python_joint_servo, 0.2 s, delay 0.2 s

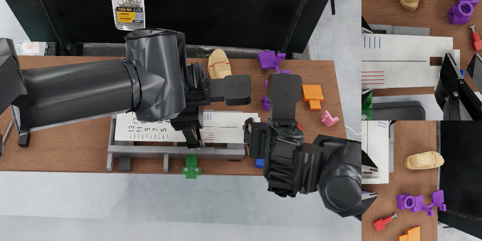R joints -34 -49 56 -113 -97 29 -61, 480 -171 210, 64 3 -77, 3 -100 -1, 30. L joints -81 6 -107 -69 52 48 -35, 486 -45 169, 0 -25 -97, -100 -3 1, 70. Camera 144 -27 936, 42 2 -91, 5 -100 0
right.servo_j([-0.594, -0.856, 0.979, -1.966, -1.689, 0.499, -1.070])
right.gripper.move(0.030)
left.servo_j([-1.421, 0.110, -1.873, -1.203, 0.901, 0.846, -0.608])
left.gripper.move(0.070)

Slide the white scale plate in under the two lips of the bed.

right.servo_j([-0.601, -0.835, 0.990, -1.926, -1.663, 0.501, -1.042])
right.gripper.move(0.029)
left.gripper.move(0.029)
